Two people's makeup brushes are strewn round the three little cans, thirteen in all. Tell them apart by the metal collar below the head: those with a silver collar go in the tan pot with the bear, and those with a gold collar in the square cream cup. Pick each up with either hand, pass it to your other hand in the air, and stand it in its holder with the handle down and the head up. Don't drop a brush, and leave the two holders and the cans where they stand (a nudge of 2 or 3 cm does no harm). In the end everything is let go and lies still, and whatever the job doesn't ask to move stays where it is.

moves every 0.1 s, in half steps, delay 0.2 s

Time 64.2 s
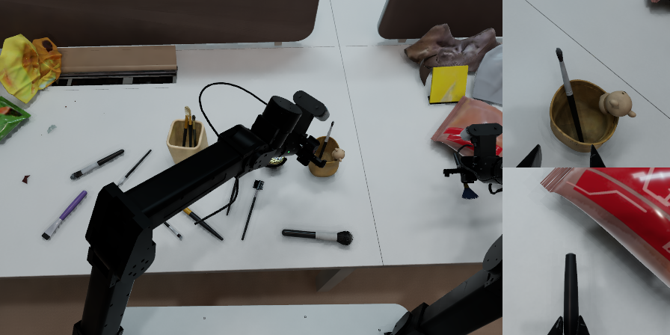C563 R622698352496587549600502505008 L531679358562565544566486427034

R442478497488512511492 L479462500525502492500
R442476497488512511492 L477468499525502492500
R442476497489512509492 L474468499525502492500
R442476497489514509492 L476468498525502492500
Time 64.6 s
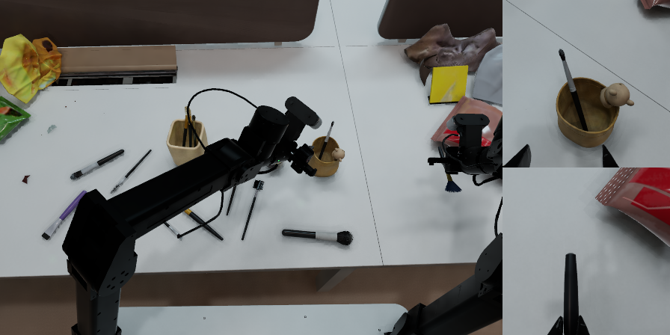C563 R609692354491589545600510500008 L527675356566556550563494423041

R442476497488512511492 L477466499523502491500
R442476497488512511492 L479468497523502491500
R442476497488512511492 L477468496524502494500
R442476497488512511492 L478468495524502494500
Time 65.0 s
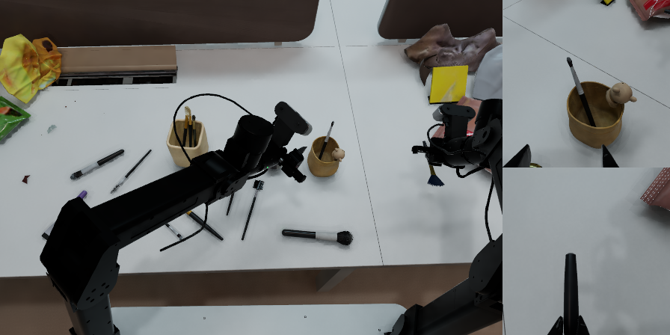C563 R597686355488590541598516493008 L522672355569547555562502421041

R442476497489512509492 L477468496525502492500
R442476497488512508492 L477470496523502491500
R442476497488512508492 L478470495523504491500
R444478497487514510492 L480468493523504491500
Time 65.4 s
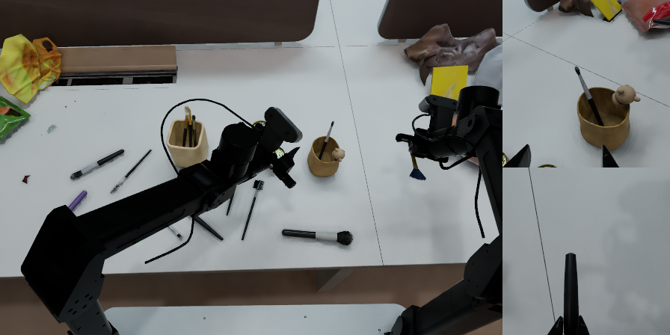C563 R585680355484591537597523487008 L518669353571538559560510421041

R444482497487514510492 L480470493524504494500
R443482499487512510492 L480470496524504494500
R443482499487512510492 L480472496522504493500
R443482499487512510492 L481474494523504491500
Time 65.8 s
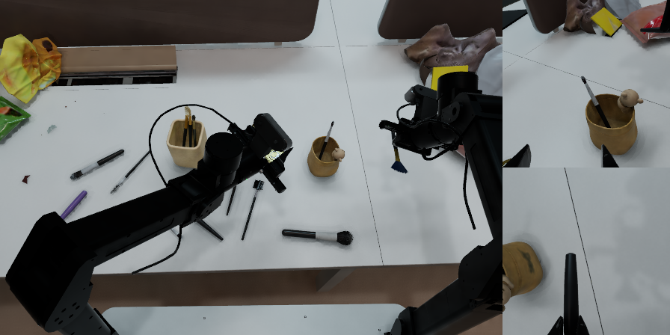C563 R575675356480592534594528481008 L515666352574529561559517421041

R443482499487512510492 L484474494523502491500
R442482497487512510492 L484474494525502492500
R442482497487512510492 L484472494525502492500
R440482499487510510492 L483474496524504494500
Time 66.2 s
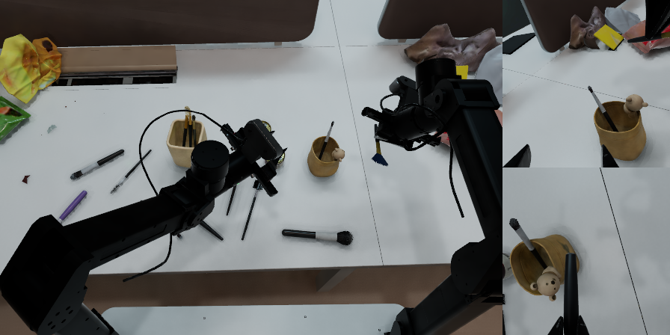C563 R564670357476592531591533474008 L512664351576518562557525422041

R440482499488510511492 L484474497522504493500
R440482499488512511492 L487474497522504493500
R440480499487512510492 L491472498523504491500
R440480499487510510492 L496474502525504492500
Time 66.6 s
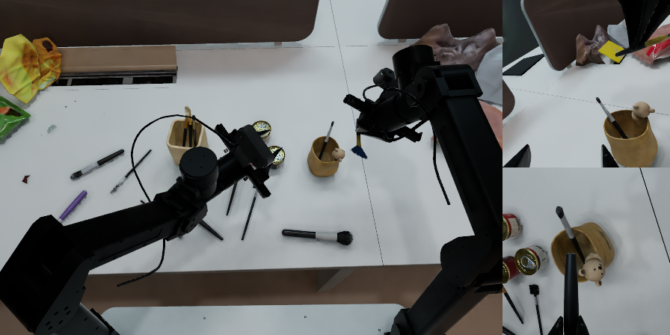C563 R551663358470591528586538467008 L509661350579506562556534425041

R440482499487510510492 L500482506522502493500
R442484500487510510492 L503486508521502494500
R445486500488512508492 L506486508521502494500
R448488500488512508492 L506486508521504494500
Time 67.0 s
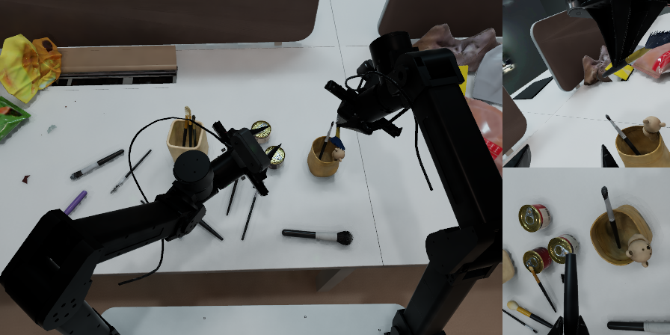C563 R539658359465590525581542460008 L510658351580495560556542428041

R452492498487510510492 L509484508518502494500
R455498501487510510492 L508486509512500495500
R460504500485510508492 L508488509508500497500
R460506500488510508492 L509492508
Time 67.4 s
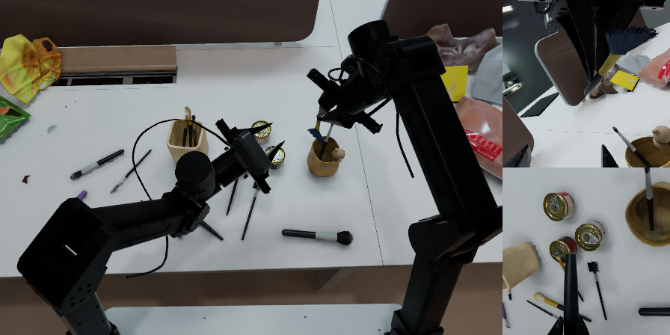C563 R529654360460589522576545453008 L511657352581487557556548432041

R465512501488510508492 L510492506
R468514504488510508492 L509494505
R472516505489510509492 L508494507
R475518505489510509492 L508498509
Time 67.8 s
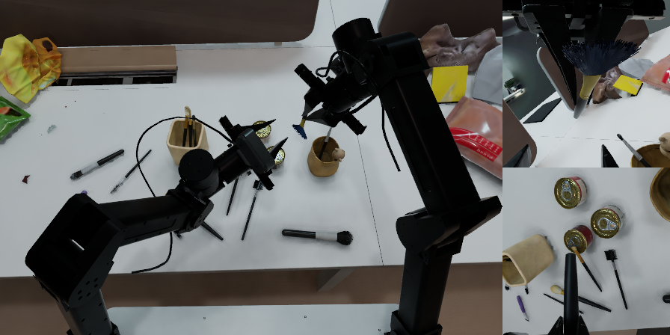C563 R522655360456588519570547446008 L513656354581485556556549433041

R478518505489510509492 L508498509
R479520506491510511492 L508500507
R484524507489510509492 L508498507
R486518507492508509492 L506498508
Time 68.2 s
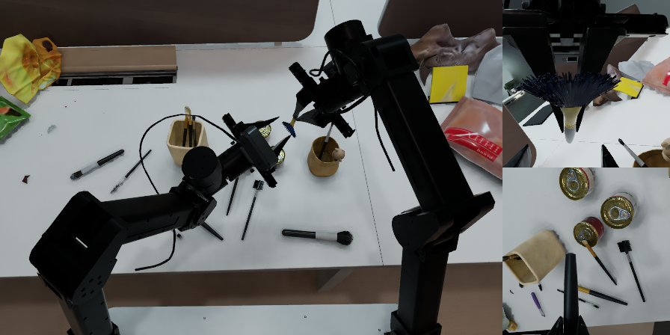C563 R518657361451586517564548439008 L515655354581485556555549433041

R492508503495506506492 L502498507
R493512502496506505492 L502500507
R495512503496506505492 L505500507
R496508502 L506500508497498500490
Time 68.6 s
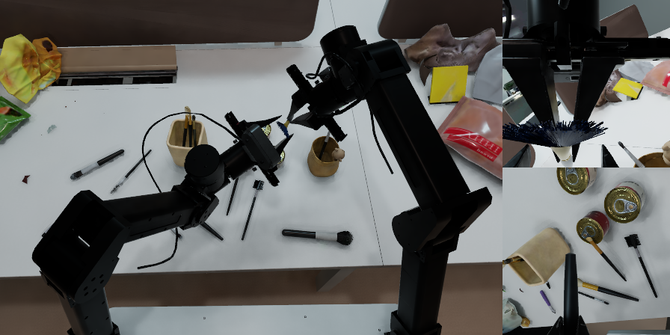C563 R516659361448584515559548435008 L515655355582485556555549432041

R499504502 L505498507497498500490
L505498507498498499494
L505500507
L503498505500498500467
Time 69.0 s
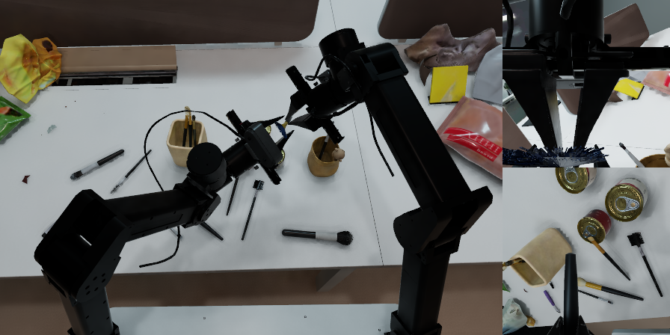C563 R515660361447583515557548434008 L517655356581486556555549432032

L500496503500498500467
L500498503500498500481
L502498501500500500492
L502498501500500500492
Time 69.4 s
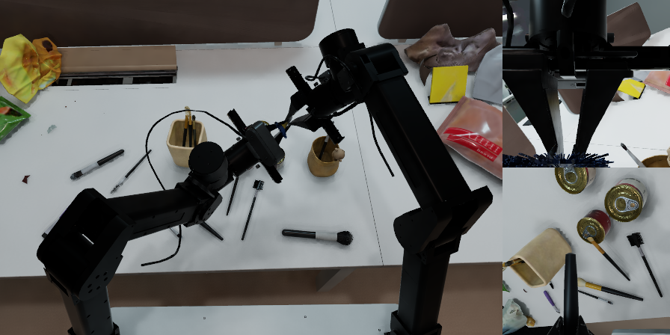C563 R516661361447584515557548433008 L517655357581486557556549433008

L503498500500500500492
L501500498
hold
R500500500500500500518
R500500500500500500518
R515484492500498500514
R531464482 L497500503
R536474465504482495517 L474490512487490500492
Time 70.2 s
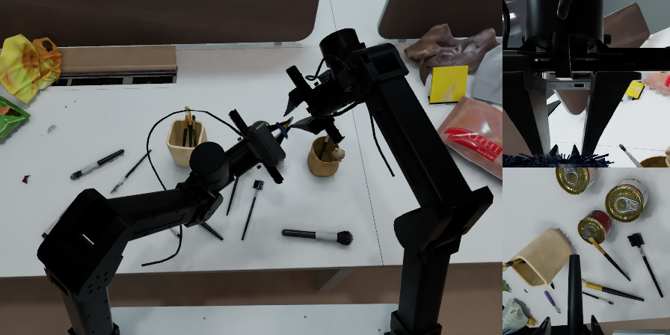C563 R516660361447583515557548433024 L517655356581486557556549433008

R530496452509466492517 L450482518477482499492
R519526447509456489510 L435474523470476498492
R513538454509454489500 L432478524467474498492
R510540458512454489500 L435488523464474498492
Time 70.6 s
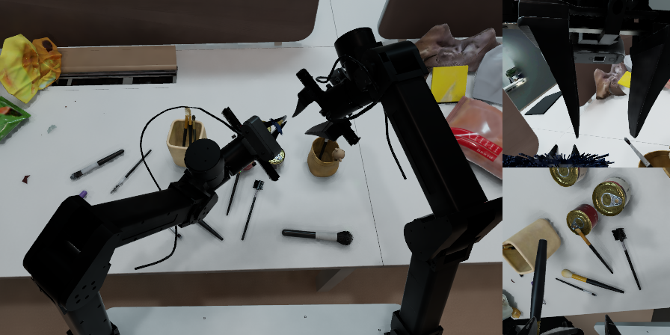C563 R522658354448585510568548445040 L511651358576491564561542433008

R508542460513454490500 L435490521464476498492
R507542461515454492500 L432494524466476500492
R506542463513454490500 L432492524467476498492
R506542463515454489500 L432498524467474498492
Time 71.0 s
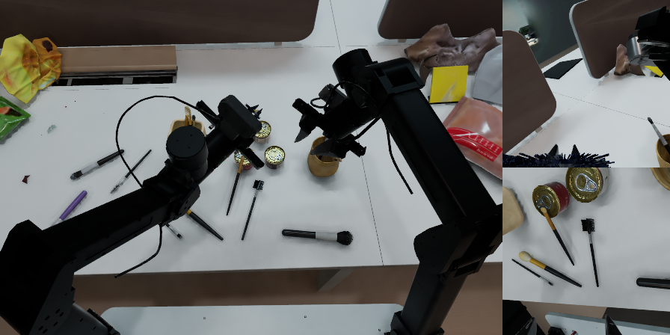C563 R524666345451587502583546468040 L499648362565506576572529437008

R507544461515454489500 L432504524467474498492
R510544461515454489500 L431510522467474498492
R508544462513454490500 L432514521467476498492
R508542462513454490500 L433520519469476497492
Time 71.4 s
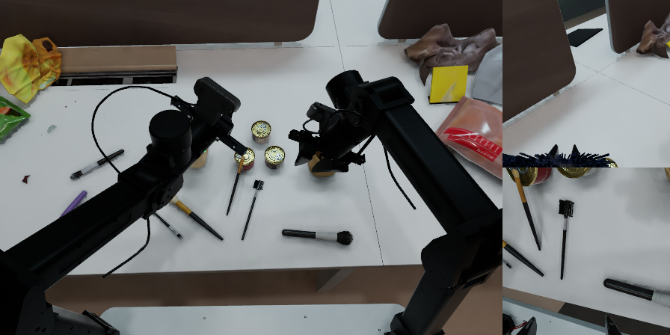C563 R525673338457590496590543492040 L488648366554519582580519443008

R508542462512454489500 L435524521469474497492
R510540464512454489500 L436528519469474497492
R509540465512454489500 L436528519469474497492
R509538468512454489500 L439538519467474498492
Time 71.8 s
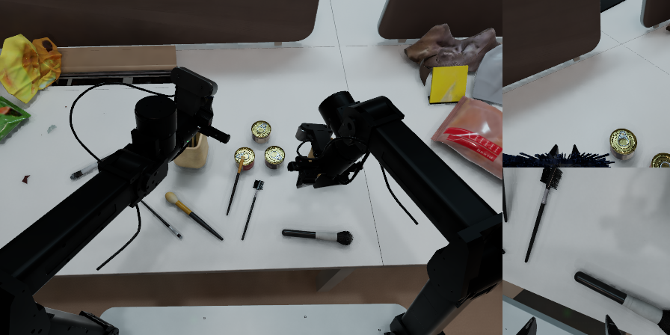C563 R526682330465593491590537523040 L474652370539537585589508456008

R506534471513454490500 L442542519467474498492
R507530474512454489500 L456554515472482499492
R508528475512454489500 L472564511477490499492
R508526478512454489500 L489566507481496497492
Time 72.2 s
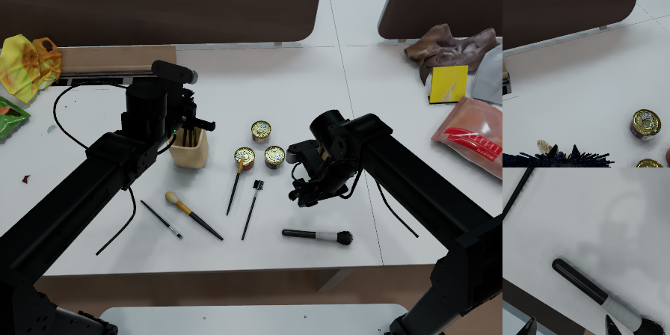C563 R527689324473596489582529550040 L464659373527552581595500469008

R508524478512454489500 L496562505485498495492
R507522482512454489500 L499556504488500495492
R507522482510456488500 L500548506491500495492
R507520485510456488500 L500542506493500496507
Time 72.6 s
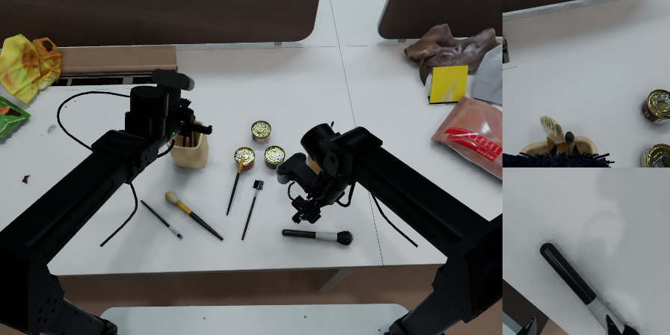C563 R528693320481598490568521570040 L462669374526560576595497470008

R507518485510454488500 L500540506493500496500
R506516487510454488500 L500536506493500496500
R506516487510454488500 L499534504494500495500
R508514488510454488500 L499530504495500496500
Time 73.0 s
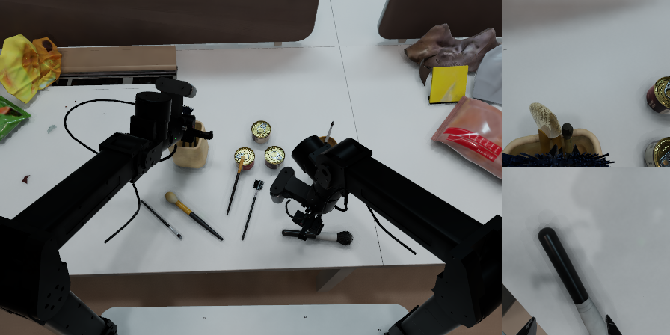C563 R529696318489599493548511587040 L462677374527564572595494470009

R508512491510456488500 L499528504495500496500
R506512490509462489500 L499524504494498498500
R505512491507468492500 L500520503
R505508494502478494500 L500514503
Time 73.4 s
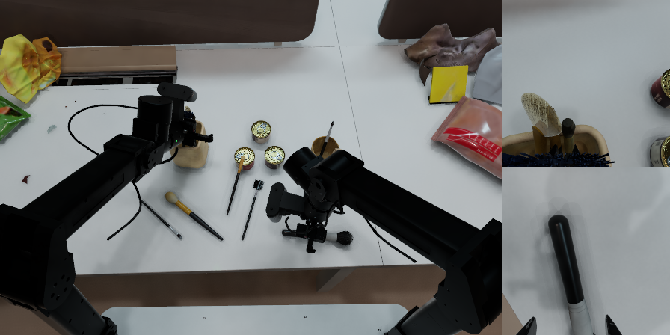C563 R530699315498600499521502598040 L462684375527566570595492470009

R504504498501490496500 L500510503497500497500
R504502498 L500514503
R504502498 L499514502
R505502497 L497512503
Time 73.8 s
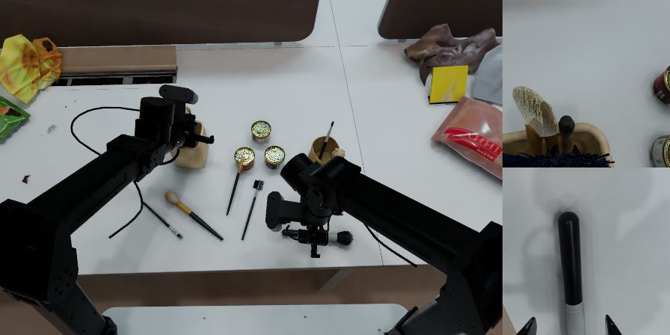C563 R530699315499600501512500599040 L463686375528568568595491470009

R505502497 L499512502497498497500
R504502495 L499510502
L499506502
hold
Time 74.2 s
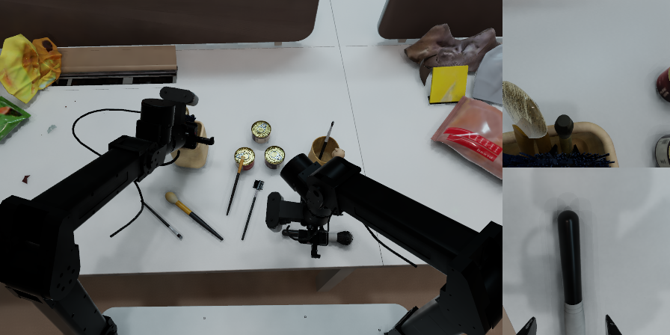C563 R530699315500600500512500599040 L462688375528568568595490471009

hold
hold
hold
hold
hold
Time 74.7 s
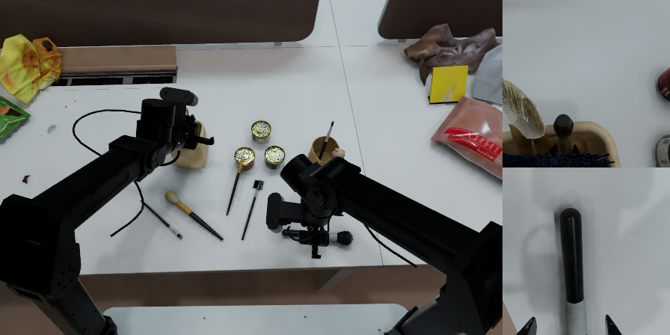C563 R531699315500600500512500599040 L462688375528568567595490471009

hold
R500524500 L497500500500500500523
R500548500 L496500502500500500523
R497562503 L496500502500500500515
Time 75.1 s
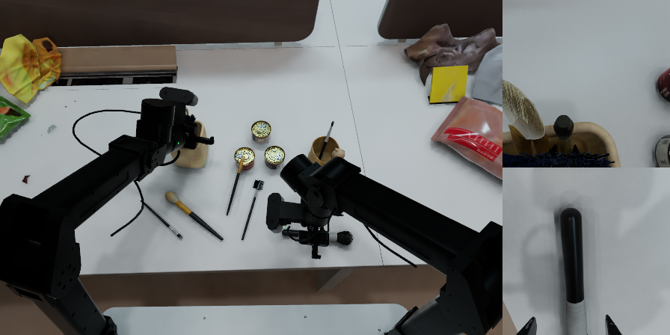C563 R531701314500600500512500599040 L462688375528568567595489471016

R496562507 L494500500
R495546509
R495530509
R496514507
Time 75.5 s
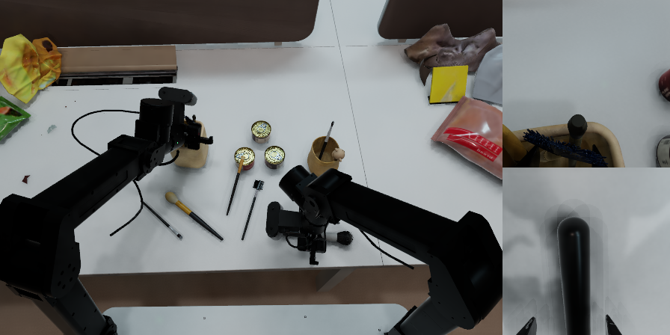C563 R531710314501600499512501599040 L462688375528568567595489472031

R499508504
R499506504502500501460
R499506504502500501460
R498506499499500502473
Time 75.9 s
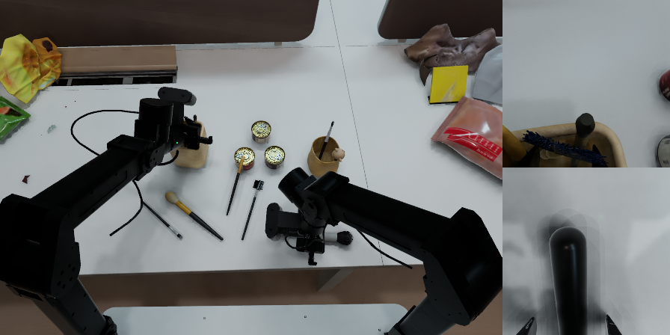C563 R531712315500600501512499599027 L462688375528569567595489472031

R498508499497500500485
R498506499497500500485
R498506499497500500485
R498492499 L495488488
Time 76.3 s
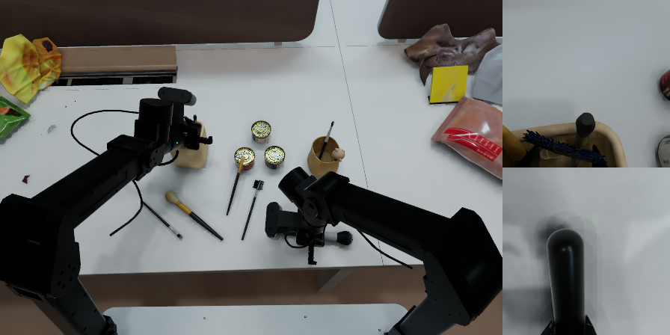C563 R531712315500600501511499599016 L461689375528569567595489472031

R498478499 L489476472
R500440497 L477454444
R498404499 L467440422
R498426499 L477462444
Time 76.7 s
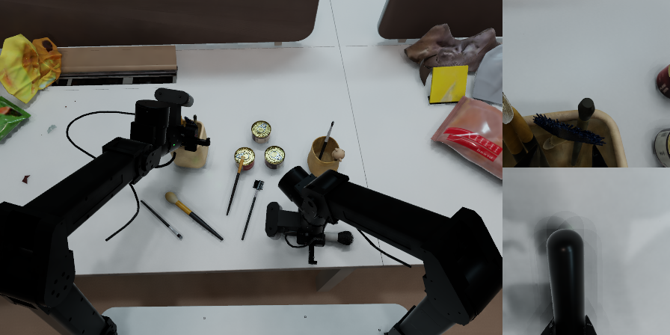C563 R531710315501600499511500599016 L460685372528568568595489472031

R502470494 L494490476
R504498493 L499512492
L501510496
L503508497
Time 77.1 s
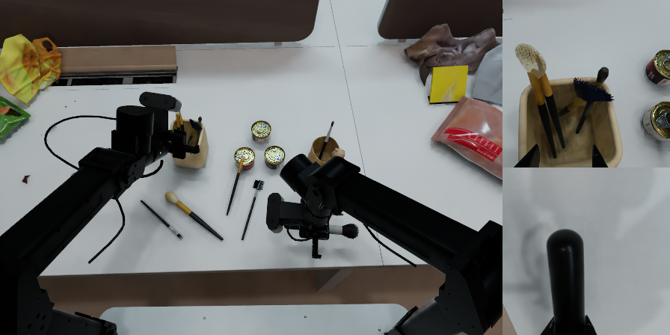C563 R531700315501600500511500599016 L456678364528567569595489472031

R497498500 L503506497
L503506497
hold
hold
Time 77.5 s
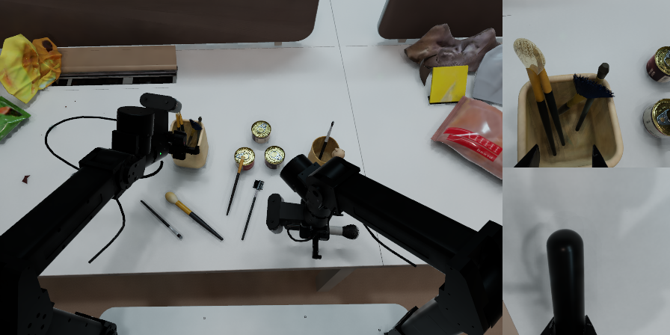C563 R531700314501600499511501599016 L456678364528568568595489472031

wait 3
R498488511513488498490 L522492493497506500521
R497478521522476495490 L546484484494510500521
R497472531529468493490 L559478480494512500513
R498472536531466492490 L558476481494512500500
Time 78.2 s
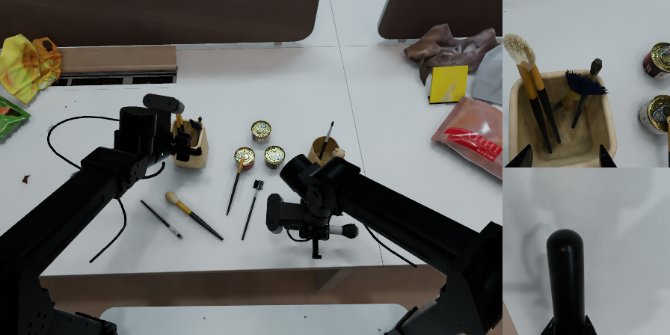C563 R530698316501600504506495600016 L461678362530570565594489468050

R497472537533466492490 L554478483493510499500
R496472536533466492490 L555478482492510501500
R497474534532466490490 L555480482492510501500
R498474533532466490490 L555480479493510502500
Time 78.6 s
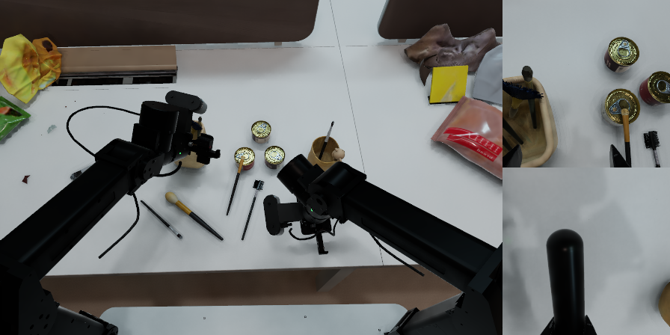C563 R530693321502598521488480597016 L471674359536572560591488461052

R498474533532466490490 L554480480493508502500
R497474531533466492490 L555478482494510500500
R495476530533466492490 L554478483492510501500
R495476530535466490490 L554478480492510501500
